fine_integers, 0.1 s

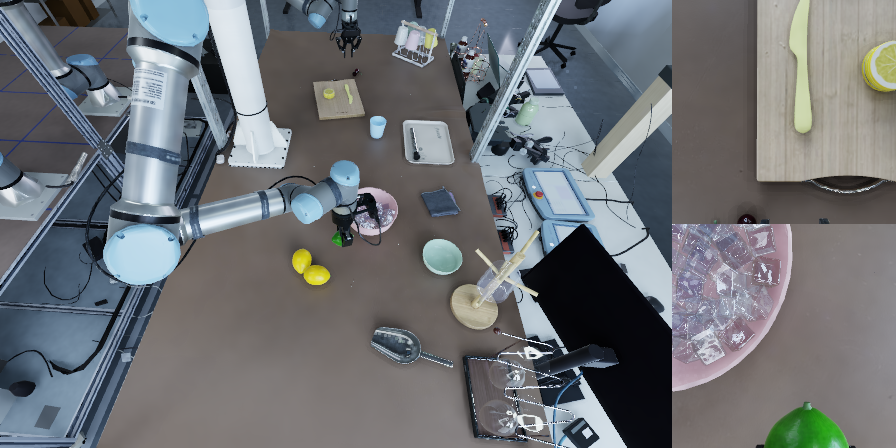R 406 -557 113, 0 -1 -100, 32 -95 1, 56. L 375 579 161, 0 0 -100, -98 -20 0, 37. Camera 421 -1127 1002, -4 57 -82, 100 7 0
40585,-55726,11341,30932,5072,-54,5631,37456,57902,16072,24310,-19848,30,3652

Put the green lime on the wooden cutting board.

40141,-51460,17950,30748,6400,-24,1667,37451,57908,16070,24313,-19841,4,3591
